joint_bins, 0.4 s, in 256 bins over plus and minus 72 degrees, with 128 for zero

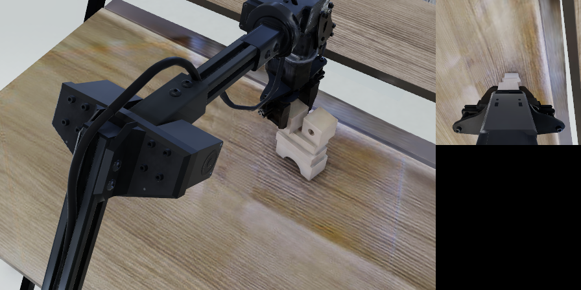R joints 0 34 -23 2 78 -76, 427 0 86, -2 0 -100, 96 -27 -1, 29. Camera 20 -168 593, 50 33 -80, 56 -83 0

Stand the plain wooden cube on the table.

123 107 146 128 133 139 0
